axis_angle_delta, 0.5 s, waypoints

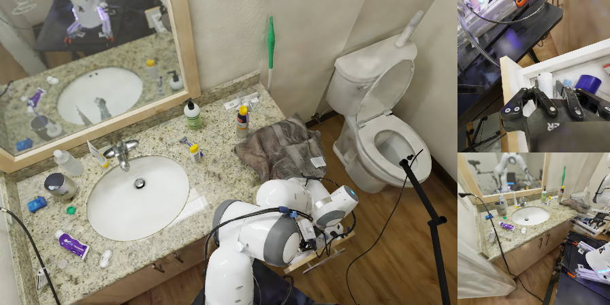R 423 -20 -94, -55 16 -82, 63 72 -28, 48. Camera 99 64 1143, 37 27 -89, 59 -81 -1

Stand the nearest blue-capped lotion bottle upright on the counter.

position: -0.4 -0.3 -0.5; rotation: -0.54 -0.84 -0.01 1.1; gripper: 4.3
